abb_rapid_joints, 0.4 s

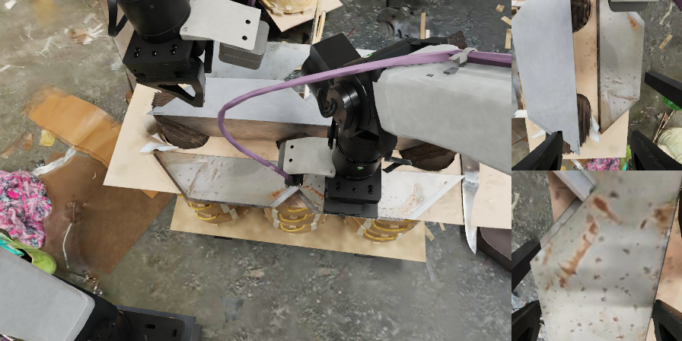R joints 33 102 62 -50 0 -58, 249 -70 34, -1 -1 -100, 100 2 -1, 75. L joints -14 100 96 -87 10 76, 296 126 200, -4 -17 -99, -100 0 4, 45. Camera 48 -4 542, 38 13 -92, 14 -99 -8
T_ROB_R: MoveAbsJ [32.7,102.4,61.6,-50.3,0.0,-58.1], vmax, fine, tool0;
T_ROB_R: g_MoveTo 74.9;
T_ROB_L: MoveAbsJ [-14.2,99.6,96.4,-86.7,10.0,75.5], vmax, fine, tool0;
T_ROB_L: g_MoveTo 45.2;

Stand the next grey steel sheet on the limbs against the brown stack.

T_ROB_R: MoveAbsJ [34.0,99.3,65.1,-58.1,2.4,-55.4], vmax, fine, tool0;
T_ROB_R: g_MoveTo 64.1;
T_ROB_L: g_MoveTo 46.3;
